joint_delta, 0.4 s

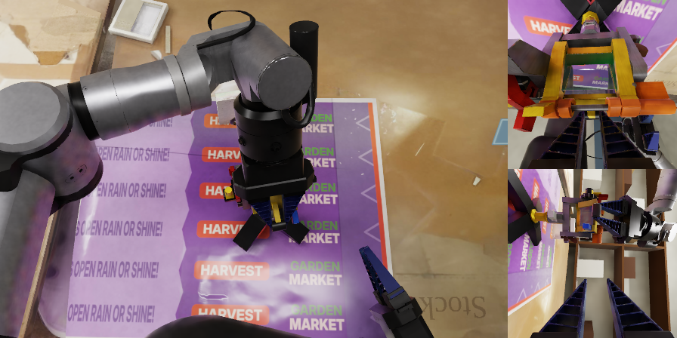R joints -27 -71 98 -110 110 71 -38, 289 -156 193, 75 66 6, -12 5 99, 32. L joints -89 32 -71 -67 114 91 12, 313 -9 197, -42 -18 -89, 39 -92 1, 24. Camera 153 -4 862, 34 7 -94, 21 -98 0

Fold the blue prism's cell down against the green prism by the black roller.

R500500500500500500500501 L500502501497499499498511
